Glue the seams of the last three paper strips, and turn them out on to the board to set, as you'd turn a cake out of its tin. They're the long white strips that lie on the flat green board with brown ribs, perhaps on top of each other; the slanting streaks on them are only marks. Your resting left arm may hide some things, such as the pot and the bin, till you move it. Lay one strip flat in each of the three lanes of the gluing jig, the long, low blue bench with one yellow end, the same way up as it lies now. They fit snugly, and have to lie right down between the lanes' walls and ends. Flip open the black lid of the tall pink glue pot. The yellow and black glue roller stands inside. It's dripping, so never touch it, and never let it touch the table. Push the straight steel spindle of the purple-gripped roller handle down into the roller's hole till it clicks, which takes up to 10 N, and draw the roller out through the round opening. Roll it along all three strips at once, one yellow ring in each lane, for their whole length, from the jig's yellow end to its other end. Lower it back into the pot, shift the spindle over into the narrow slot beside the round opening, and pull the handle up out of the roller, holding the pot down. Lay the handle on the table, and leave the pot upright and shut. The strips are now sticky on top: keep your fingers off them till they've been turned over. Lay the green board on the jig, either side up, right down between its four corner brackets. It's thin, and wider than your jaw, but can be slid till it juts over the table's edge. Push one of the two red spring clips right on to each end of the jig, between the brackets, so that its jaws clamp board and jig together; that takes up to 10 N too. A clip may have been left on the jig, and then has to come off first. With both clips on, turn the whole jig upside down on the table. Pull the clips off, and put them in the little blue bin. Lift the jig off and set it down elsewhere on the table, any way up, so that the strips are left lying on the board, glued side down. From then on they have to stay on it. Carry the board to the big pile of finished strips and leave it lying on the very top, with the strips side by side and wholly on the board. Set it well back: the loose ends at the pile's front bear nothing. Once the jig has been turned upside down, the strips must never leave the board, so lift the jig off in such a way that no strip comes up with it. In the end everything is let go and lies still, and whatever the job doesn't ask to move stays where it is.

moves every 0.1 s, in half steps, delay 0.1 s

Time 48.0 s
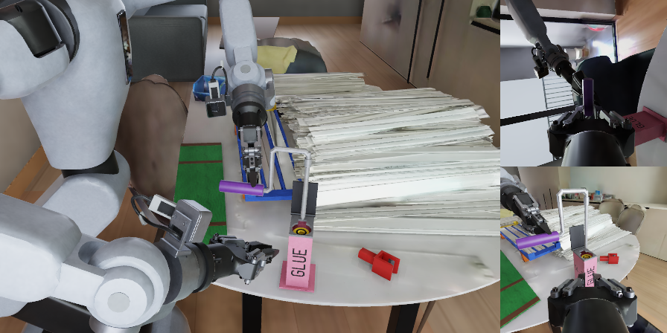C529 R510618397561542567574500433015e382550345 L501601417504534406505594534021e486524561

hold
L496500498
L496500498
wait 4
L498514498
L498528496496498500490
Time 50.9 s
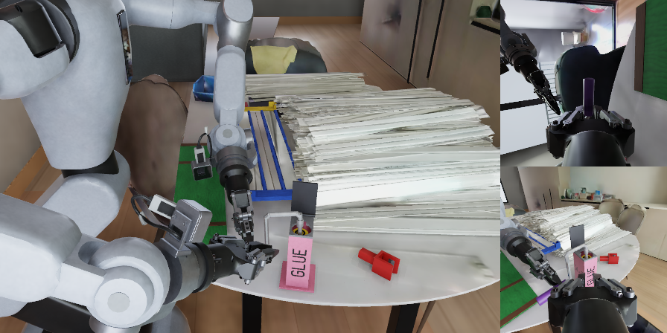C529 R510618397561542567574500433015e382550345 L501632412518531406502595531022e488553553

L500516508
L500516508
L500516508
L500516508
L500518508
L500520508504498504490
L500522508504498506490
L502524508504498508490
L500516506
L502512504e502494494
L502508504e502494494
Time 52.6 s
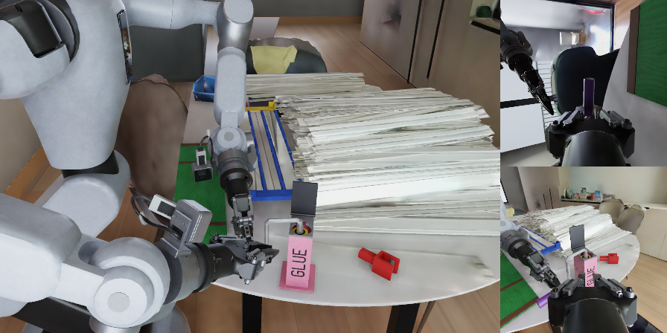C529 R510618397561542567574500433015e382550345 L500636413517533407498594533022e489553552

L504488502498504504490
L506486502498504504490
L506482500
L506478500
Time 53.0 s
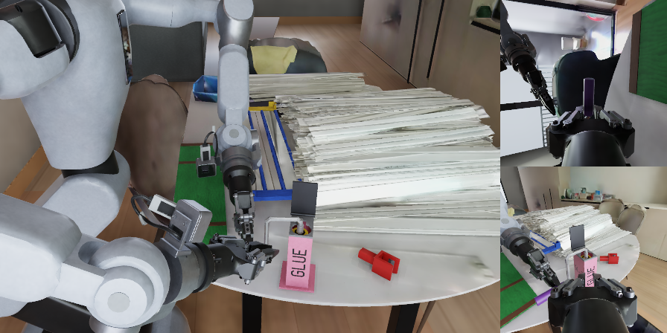C529 R510618397561542567574500433015e382550345 L500634413513533406496594533022e489551553

L500476500
L500474498
L502468498
L500462498
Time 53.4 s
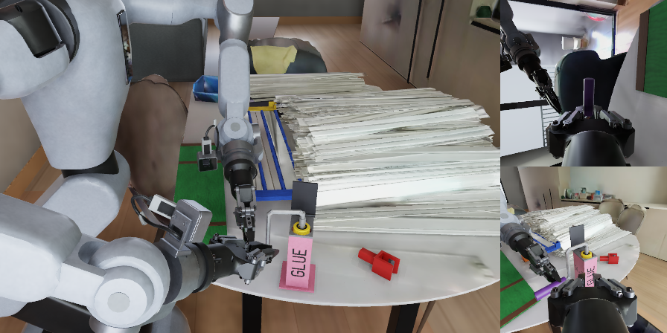C529 R510618397561542567574500433015e382550345 L501630413513533406496594533022e489548554

L500462500
L500466498
L500480498
L500490498
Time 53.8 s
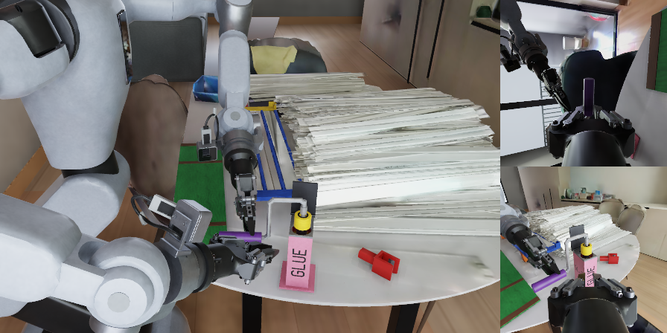C529 R510618397561542567574500433015e382550345 L501624413513533406496594533022e489544555

hold
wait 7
L500490500502498498490
L500478500
L498464498
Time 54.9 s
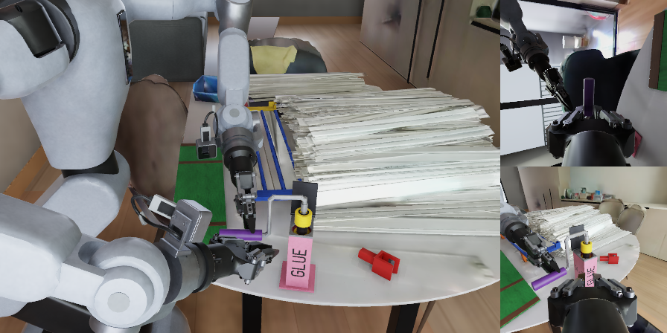C529 R510618397561542567574500433015e382550345 L501622413514533407496594533022e488543556

L500462500502500498490
L500458500
L500454498e494486520
L500454498e492492524
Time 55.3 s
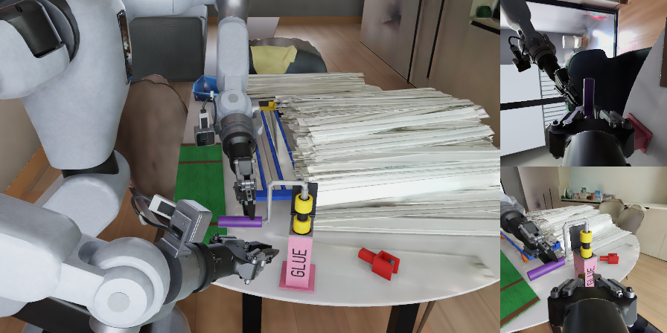C529 R510618397561542567574500433015e382550345 L501615413514535407497594534022e488538558

L498452498
L496452498
L500450498
L500458498
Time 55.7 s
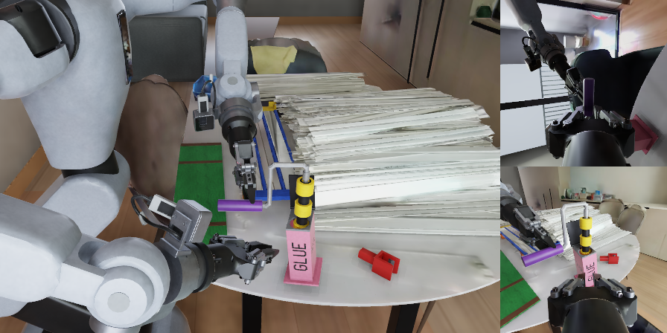C529 R510618397561542567574500433015e382550345 L501606413514535407497594535022e487535561

L500464498
L500480498e496502510
L500490498e498508508
hold
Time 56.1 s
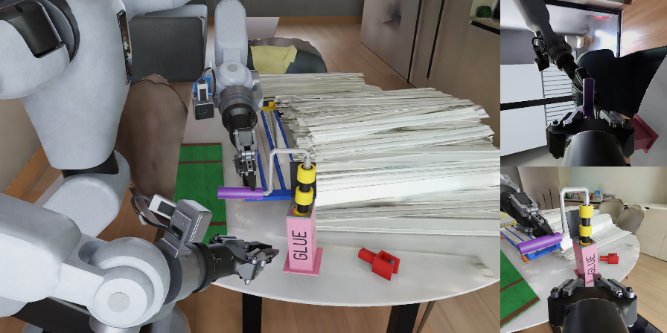C529 R510618397561542567574500433015e382550345 L501601413514535407497594535022e486532563

hold
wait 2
L498508500
L498516502
L498522504
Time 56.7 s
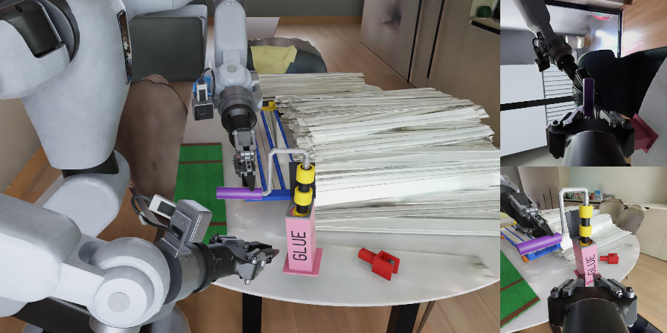C529 R510618397561542567574500433015e382550345 L500601413514534407497594534022e486533563

L498524504
L498524502
L496524502
L496524502e500524502
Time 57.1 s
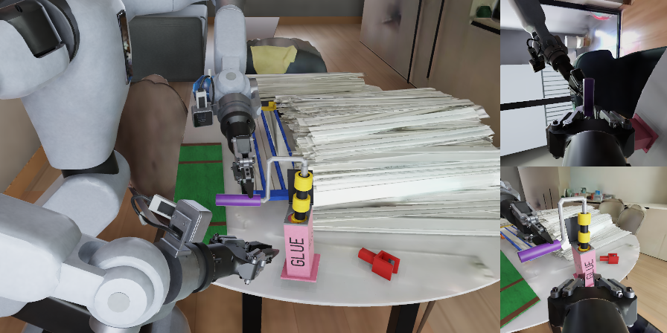C529 R510618397561542567574500433015e382550345 L500605414514534407497594534022e486536563

L496524502e500524502
L500518500
L504512500
L504512498
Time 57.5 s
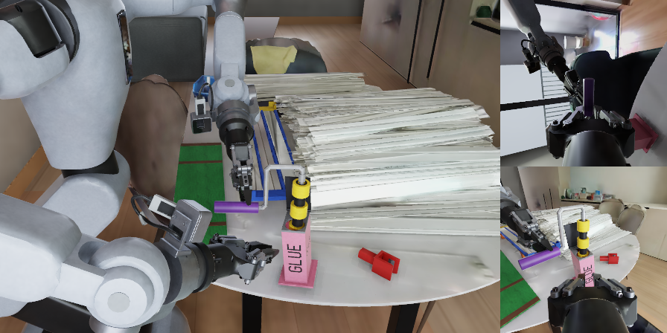C529 R510618397561542567574500433015e382550345 L499609414514534407497594534021e486539563

L502512496
L504510496
L504508496
L504508496
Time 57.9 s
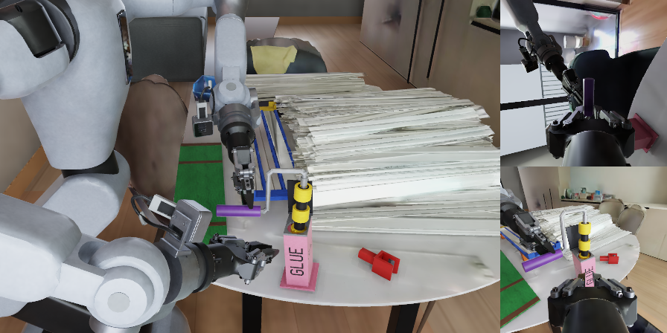C529 R510618397561542567574500433015e382550345 L500610414514534407497594534021e486540562

L502510496
L500508496
L498506498
L498504500
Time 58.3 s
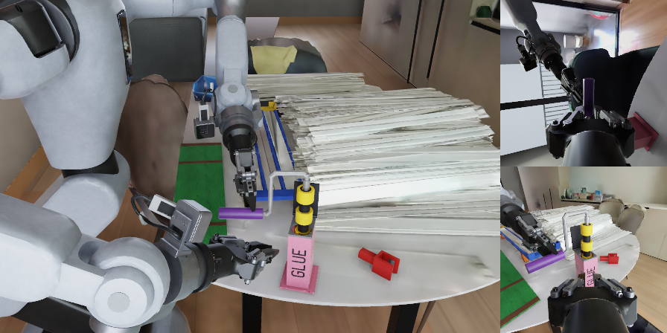C529 R510618397561542567574500433015e382550345 L501611413514534407497594534021e487541562

L498504500
L498504500
L498504500
L498504500
hold
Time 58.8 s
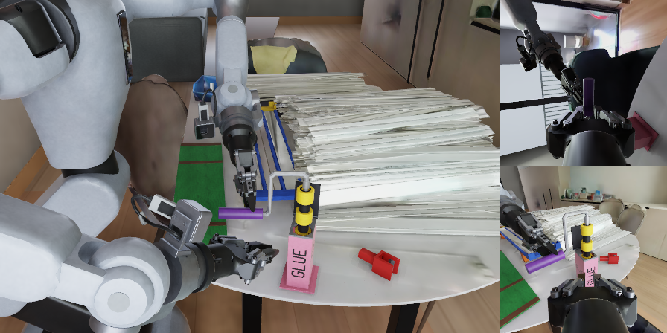C529 R510618397561542567574500433015e382550345 L501611413514534407497594534021e487541562

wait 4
L502500498
L502502494
L502500492
L504500492
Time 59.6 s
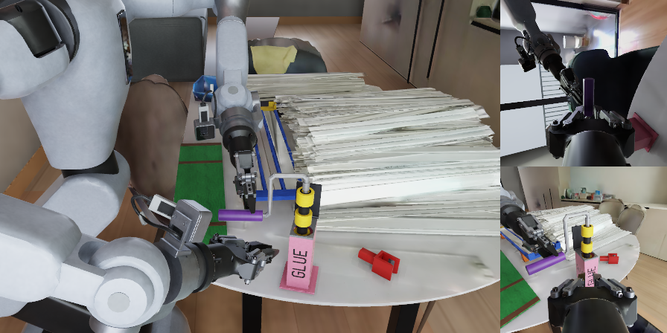C529 R510618397561542567574500433015e382550345 L501612412514534407497594534021e487541561

L504498496
L502498498
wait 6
L500496500
L500492500
L502488500
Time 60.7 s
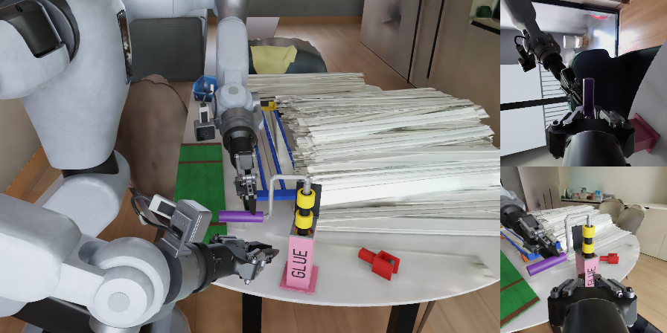C529 R510618397561542567574500433015e382550345 L501611411514534407497594534021e487541560

L502486500
L502484502
L504480502
L504476502
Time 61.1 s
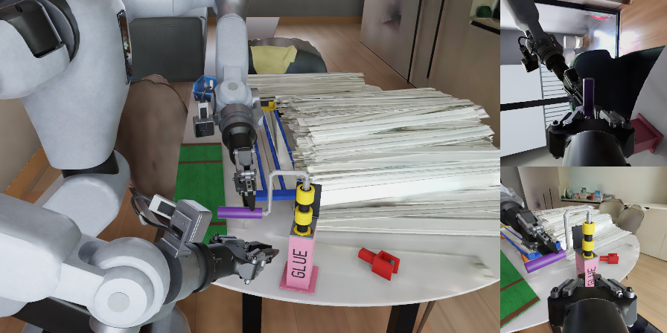C529 R510618397561542567574500433015e382550345 L501609411514534407497594534021e487540561

L504472502
L502472502
L502474502
L502484502
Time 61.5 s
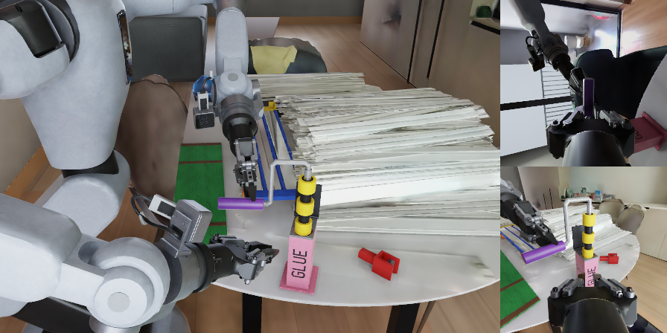C529 R510618397561542567574500433015e382550345 L501604411514534407497594534021e487537562

L502494502
hold
hold
hold
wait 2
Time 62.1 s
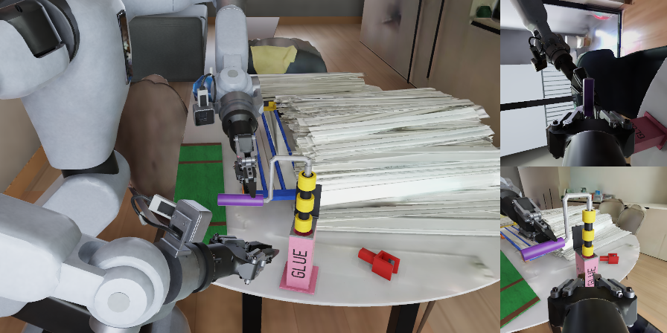C529 R510618397561542567574500433015e382550345 L501603411514534407497594534021e486536562

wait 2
L488480510496504500490
L476460520492506498490
L450460546500508494490
L423470567508510494490
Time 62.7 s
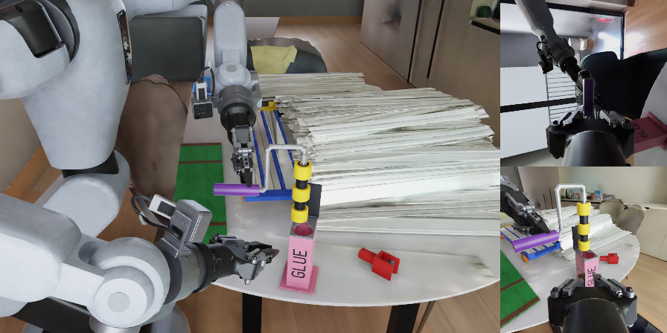C529 R510618397561542567574500433015e382550345 L498598415512532406499595532021e484533566

L459490564524526482490
L508510552538538472490
L564514543542538464490
L572520535544538464490
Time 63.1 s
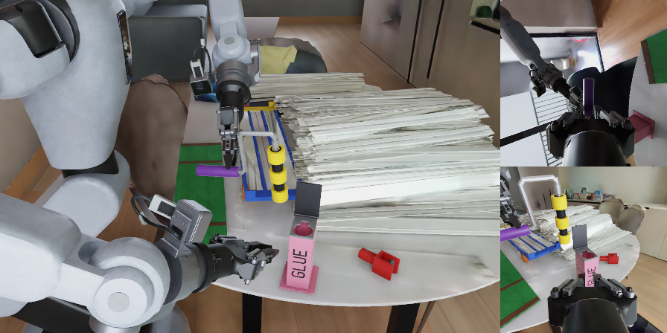C529 R510618397561542567574500433015e382550345 L492598427497549413520585548021e480519571

L576522531544538464490
L576520531542538466490e511454430
L576522539542538466490e509464432
L572518541542538466490
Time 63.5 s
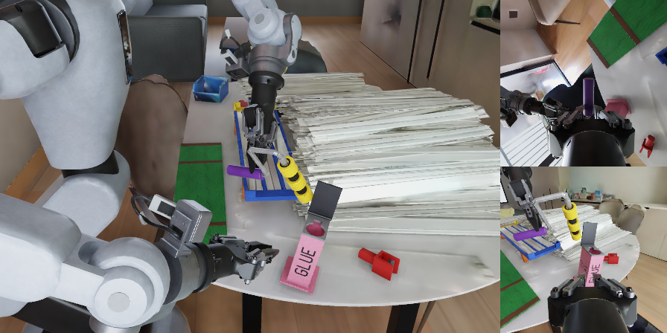C529 R510618397561542567574500433015e382550345 L504603435489576436555558560021e481505558

L563516561542538466490
L559518581542538468490
L537516606532528476490
L519510626524520480490
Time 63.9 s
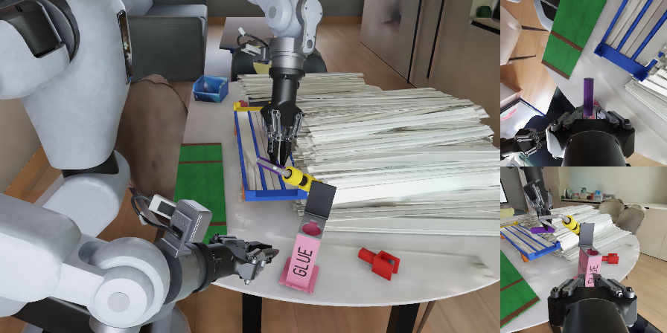C529 R510618397561542567574500433015e382550345 L515607449494593464581526552021e479496548

L501510636518512488490e456450546
L487508630514510492490e450448542
L489506634514512492490
L489508636512510492490
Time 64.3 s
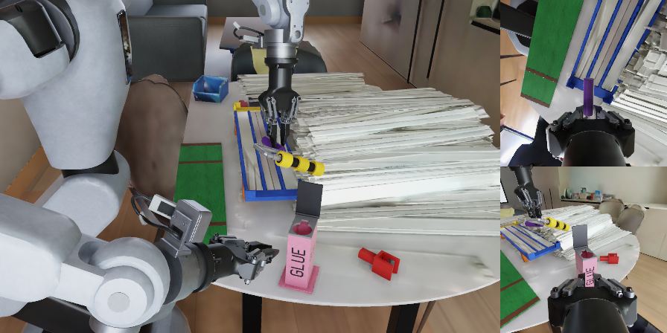C529 R510618397561542567574500433015e382550345 L515609476500597476588511545021e470486554

L487506632510510492490e444456537
L485506632512510492490e440448519
L489506638516510492490
L487508634512510492490
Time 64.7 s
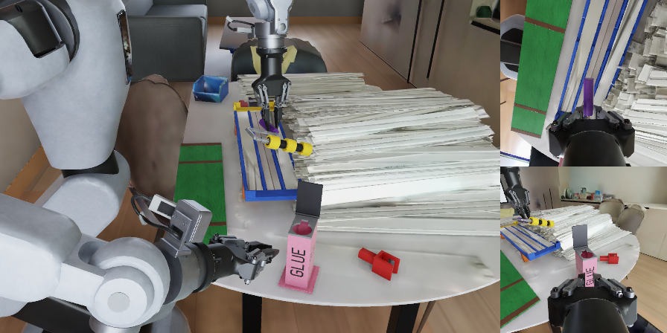C529 R510618397561542567574500433015e382550345 L513610503505599485592502538021e459479563

L487506632510508492490e444470525
L485506632512508492490e446468514
L489504638514510492490
L487506634512510494490
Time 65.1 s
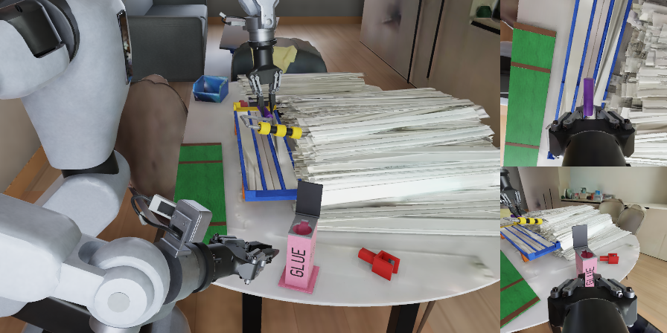C529 R510618397561542567574500433015e382550345 L512611530510599492595492530021e448474570

L487506632512508492490
L487506632512508492490
L487506632512508492490
L487506632512508492490
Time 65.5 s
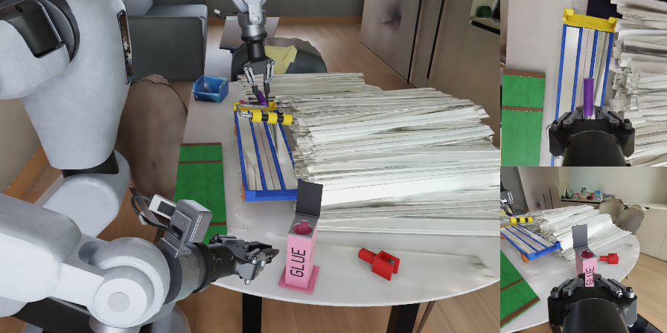C529 R510618397561542567574500433015e382550345 L510612557516599500596484521021e438473578

L487506632510508492490
L487504634510508492490
L491504636512508490490
L491504636512508490490
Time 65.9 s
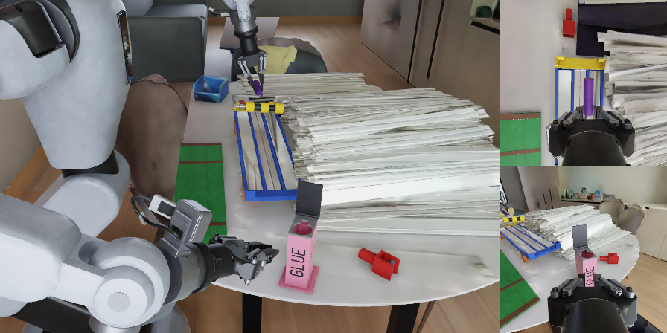C529 R510618397561542567574500433015e382550345 L507613583522597507597477512021e430474584

L489504634512508492490e480504514
L489504632512508492490e486506512
L491520604510504494490
L491536578506502496490
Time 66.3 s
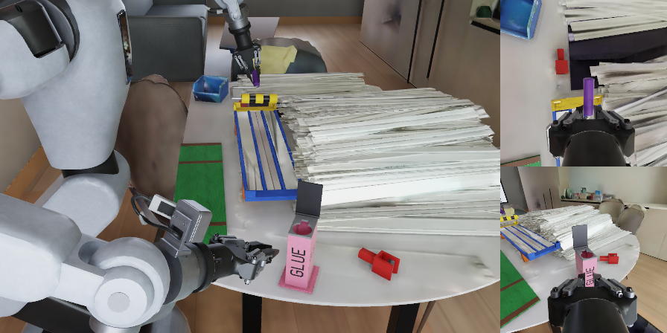C529 R510618397561542567574500433015e382550345 L506614608529595513595470502021e426475587

L494546544
L494546528
L498526512
L502508504
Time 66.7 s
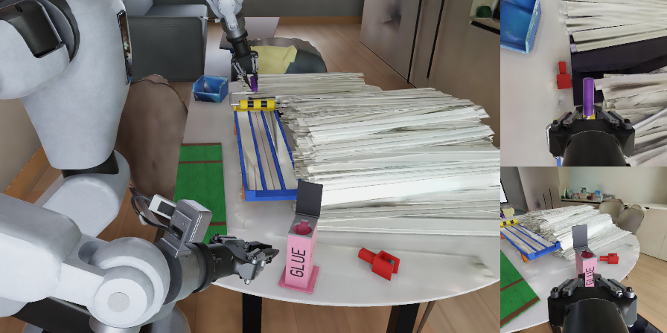C529 R510618397561542567574500433015e382550345 L504623617530594514595469501021e428480592

L504498502
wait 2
L500502504
L498504508502498500490
L496506510
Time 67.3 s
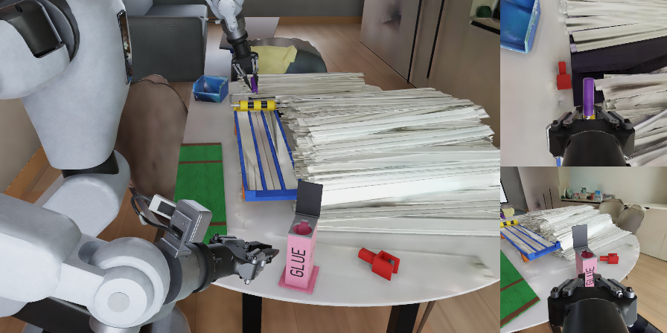C529 R510618397561542567574500433015e382550345 L505623617530594514595469501021e428481592

L494506508
L496504506
L496504506
L496506506
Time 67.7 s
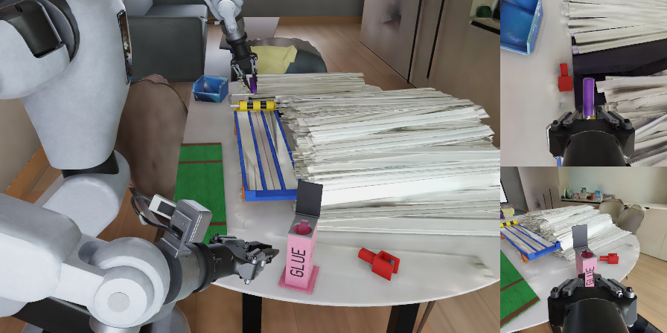C529 R510618397561542567574500433015e382550345 L504624618530594515595469502021e428481592

L494508508500498502490
L494508508
L498504506
L500506504
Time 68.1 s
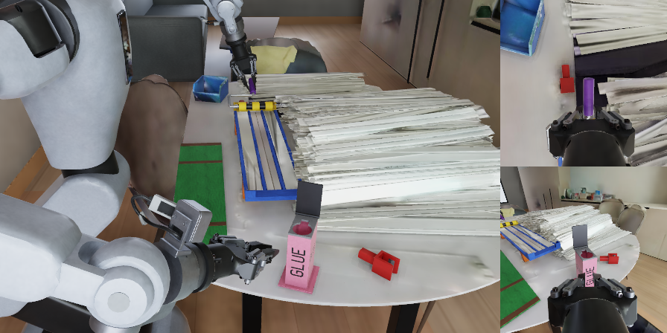C529 R510618397561542567574500433015e382550345 L503625619529594515595470502021e429482593

L500508502
L500508502
L502508502
L502508502
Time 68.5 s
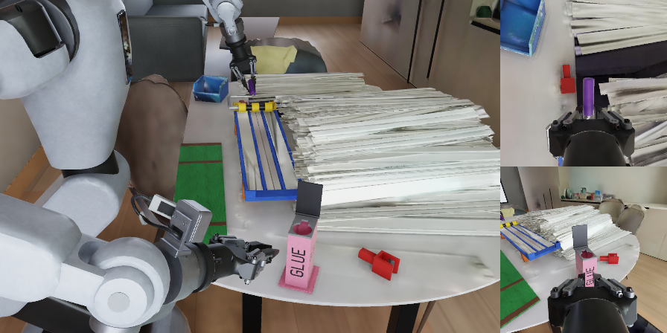C529 R510618397561542567574500433015e382550345 L503626620529594515595470503021e429483593

L500508500
L500500500
L500500500
hold
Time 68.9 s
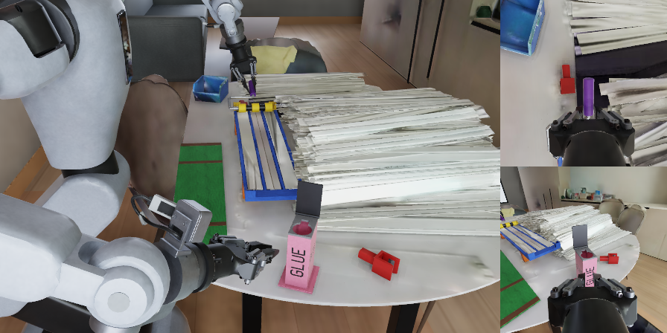C529 R510618397561542567574500433015e382550345 L503627620529594515595470503021e430483594

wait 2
L500502490
L498504480
L500504462
L500504450
L503504432496500502490
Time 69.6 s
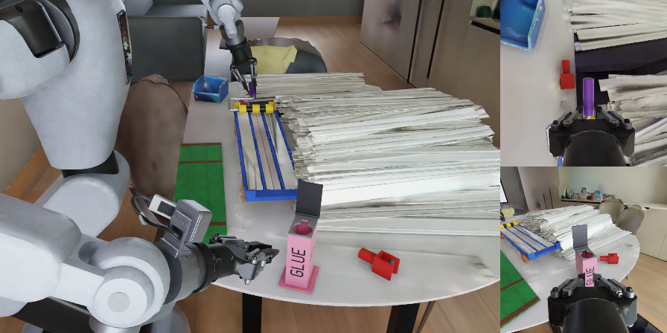C529 R510618397561542567574500433015e382550345 L503627615530594516595470503021e430482593

L503504422494500502490
L505504418
L505504418496502500490
L505504416
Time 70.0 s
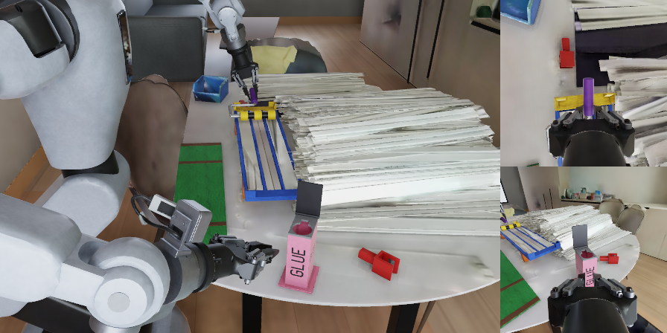C529 R510618397561542567574500433015e382550345 L504628601529595513595470504021e432481591

L505504418496502500490e522494482
L505504416
L503504420496502500490
L505504418
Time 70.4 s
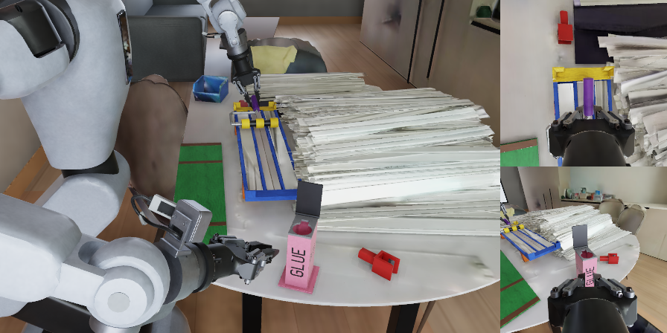C529 R510618397561542567574500433015e382550345 L506628585529595511595470505021e436481588

L505504420496502500490
L505504418494502500490
L503504418
L505504418496502500490e536502478
